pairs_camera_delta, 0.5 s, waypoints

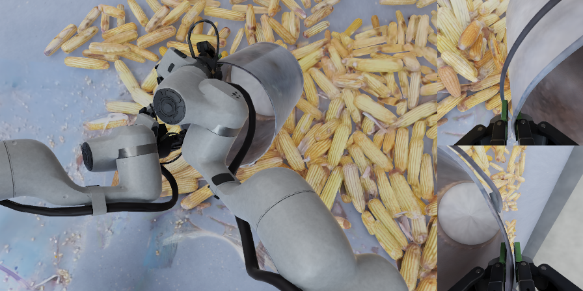R -4 -221 967, 25 -44 86, -24 -89 -38, 9. L -78 -18 1107, 66 -13 74, 66 -37 -65, 7. Camera 1332, 0 -48 -88

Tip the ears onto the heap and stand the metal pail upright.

R: position x=-13 y=+18 z=-55 rotation rx=-5.0 ry=-3.9 rz=+6.8 grip=-8 | L: position x=-16 y=+16 z=-60 rotation rx=-9.3 ry=+3.7 rz=+4.6 grip=-6
